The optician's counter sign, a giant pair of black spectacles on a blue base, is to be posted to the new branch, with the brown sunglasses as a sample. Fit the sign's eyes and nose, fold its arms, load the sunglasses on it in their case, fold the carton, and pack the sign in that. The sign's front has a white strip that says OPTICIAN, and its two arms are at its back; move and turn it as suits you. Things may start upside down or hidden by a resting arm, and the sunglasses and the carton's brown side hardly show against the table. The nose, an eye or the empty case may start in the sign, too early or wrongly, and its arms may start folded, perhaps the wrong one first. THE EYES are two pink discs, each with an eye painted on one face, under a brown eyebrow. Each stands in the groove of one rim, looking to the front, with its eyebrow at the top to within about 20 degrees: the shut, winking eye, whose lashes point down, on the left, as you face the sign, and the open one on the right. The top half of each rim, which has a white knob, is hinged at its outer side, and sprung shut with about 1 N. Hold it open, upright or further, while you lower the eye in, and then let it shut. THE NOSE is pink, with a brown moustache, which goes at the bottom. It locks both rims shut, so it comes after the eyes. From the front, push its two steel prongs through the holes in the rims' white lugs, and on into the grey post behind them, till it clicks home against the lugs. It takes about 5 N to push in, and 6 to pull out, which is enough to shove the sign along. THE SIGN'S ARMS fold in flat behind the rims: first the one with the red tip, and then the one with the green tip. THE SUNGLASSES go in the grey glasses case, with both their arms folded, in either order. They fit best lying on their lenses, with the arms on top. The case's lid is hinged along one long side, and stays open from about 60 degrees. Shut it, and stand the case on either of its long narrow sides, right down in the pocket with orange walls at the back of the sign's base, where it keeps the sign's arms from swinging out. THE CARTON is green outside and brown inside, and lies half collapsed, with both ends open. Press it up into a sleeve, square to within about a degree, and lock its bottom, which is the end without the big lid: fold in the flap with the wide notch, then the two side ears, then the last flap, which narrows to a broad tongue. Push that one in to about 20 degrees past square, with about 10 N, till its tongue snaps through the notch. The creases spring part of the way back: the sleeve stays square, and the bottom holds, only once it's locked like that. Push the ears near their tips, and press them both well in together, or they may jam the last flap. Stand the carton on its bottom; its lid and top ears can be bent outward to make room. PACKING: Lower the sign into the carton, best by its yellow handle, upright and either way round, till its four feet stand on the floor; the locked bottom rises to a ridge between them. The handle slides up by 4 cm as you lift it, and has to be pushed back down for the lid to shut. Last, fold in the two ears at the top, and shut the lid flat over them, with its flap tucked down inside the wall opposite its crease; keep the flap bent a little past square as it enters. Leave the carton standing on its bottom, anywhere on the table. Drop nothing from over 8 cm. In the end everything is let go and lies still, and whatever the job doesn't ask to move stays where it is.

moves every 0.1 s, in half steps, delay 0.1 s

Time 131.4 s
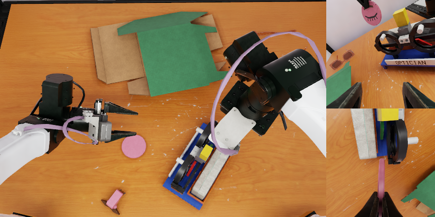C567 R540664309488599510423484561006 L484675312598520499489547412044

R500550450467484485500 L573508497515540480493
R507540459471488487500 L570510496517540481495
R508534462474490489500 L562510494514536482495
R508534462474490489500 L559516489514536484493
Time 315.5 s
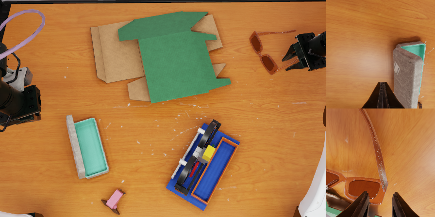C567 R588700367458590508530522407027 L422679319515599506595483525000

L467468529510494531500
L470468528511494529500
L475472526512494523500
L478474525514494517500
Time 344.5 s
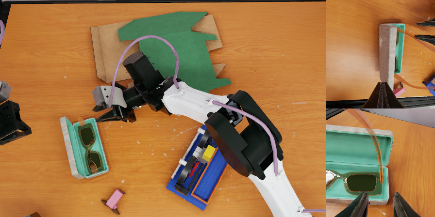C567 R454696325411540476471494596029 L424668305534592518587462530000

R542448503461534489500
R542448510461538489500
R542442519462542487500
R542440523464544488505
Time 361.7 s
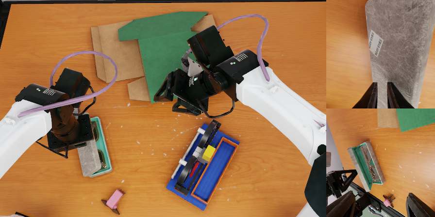C567 R500673325433575500573566483056 L446693306501600500596499528013

L524498465531490509531
L518504455539488511520
L515508461544488513532
L513510471545486511520
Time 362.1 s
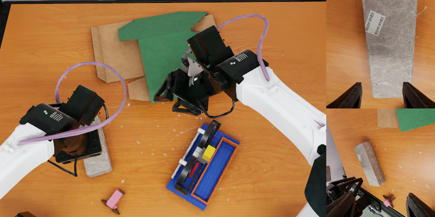C567 R500673325433575500573566483056 L451692300497599514597500526048

L507510488535484509512
L505508493532482506520
L503506497530482507519
L505508493528486506512
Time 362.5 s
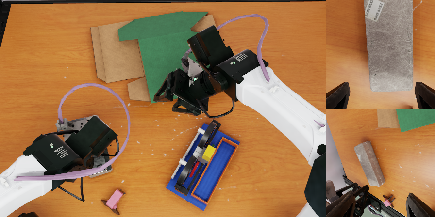C567 R500673325433575500573566483056 L452692295491595529596500527077

L506506492526488505500
L501506498523488503500
L501506498523488503510
L502506496521488503510
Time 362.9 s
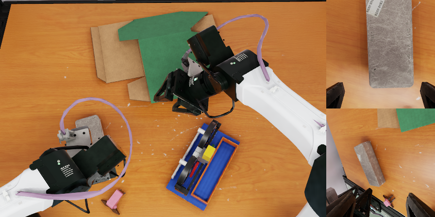C567 R500673325433575500573566483056 L453693292488592538596501527085

L502506495521490503506
L501506498517490501500
L497506503513490501500
L495506507509490500500
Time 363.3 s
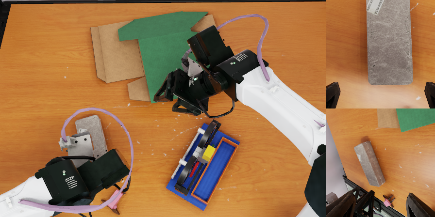C567 R500673325433575500573566483056 L454693290487589544596501528092

L497506507508492501500
L498506505506494501500
L498506504506494501500
L498506504506496501500
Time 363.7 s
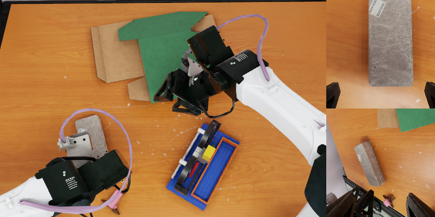C567 R500673325433575500573566483056 L454693291486588545595500530092

L498506504506496501500
L498508504504496502500
L498508504
L498508504
L498508504
L498508504
L498508504
L499506502
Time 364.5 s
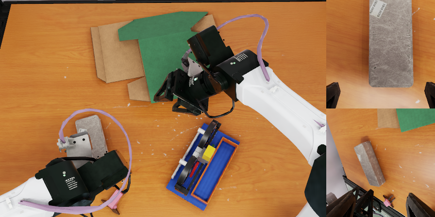C567 R500673325433575500573566483056 L454693291486588545595500531092

L501504503
hold
hold
hold
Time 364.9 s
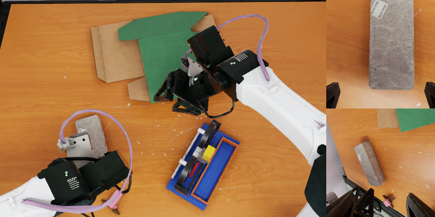C567 R500673325433575500573566483056 L453694291485587546595500532092

hold
L506510507502502501500
L512516516
L512534527500504500500
L511542535
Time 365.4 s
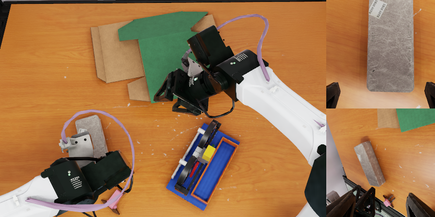C567 R500673325433575500573566483056 L454695292484587546595500532092

L509538535501506498500
L509534530502508496500
L512528527502508495500
L509526524500508496500
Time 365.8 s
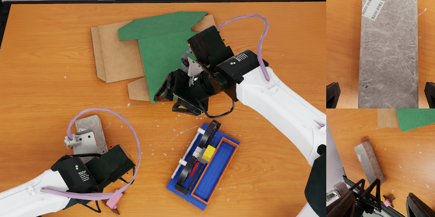C567 R500673325433575500573566483056 L454702296483587547595501533092

L508524521499506497500
L510520517499508497500
L509514510498508495500
L507514510498506495500
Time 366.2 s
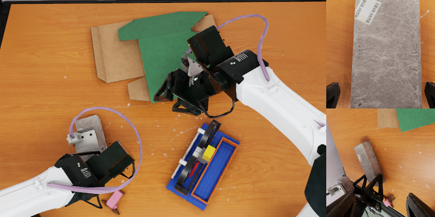C567 R500673325433575500573566483056 L454705299483586548595501532092

L507514510497506497500
L507516510497506497500
L508516508495506496500
L507510505495506496500
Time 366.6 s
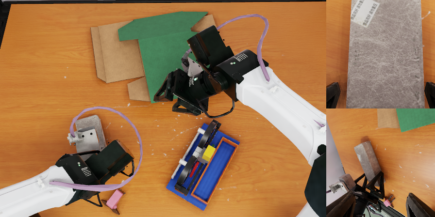C567 R500673325433575500573566483056 L453707300483586548595500532092

L508506501495506496500
L509504500495506496500
L508504497495506498500
L508504497495506498500
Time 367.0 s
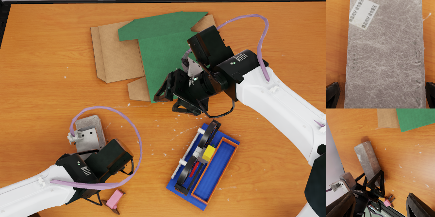C567 R500673325433575500573566483056 L453708301484586549595500532092

L508504497495506498500
L508504497495506498500
L508504497495506498500
L508504497495506498500
L507504499495504498500
L505502498
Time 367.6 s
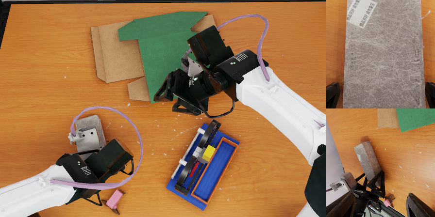C567 R500673325433575501573566483056 L454708301484586548595500530092

hold
hold
L503498503
L501498503
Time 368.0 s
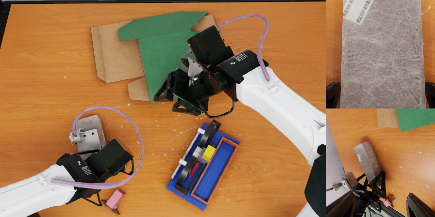C567 R500673325433575501573566483056 L454708300485587547595500530092

L501498503
L501496503
L503496503
L503496503
L503496503
L501496503501500498460
L503496503501500498460
L503496503501500498460
L501496503501500498460
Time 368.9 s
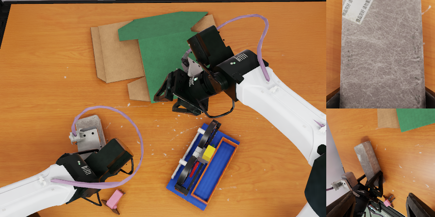C567 R500673325433575501573566483056 L454709300485587547596500530065

L501496503501500498460
L501496503501500498460
L501496503
L502496501
L502496501
L502496501
L502496501
L502496501
L502496501
L502496501
L502496501
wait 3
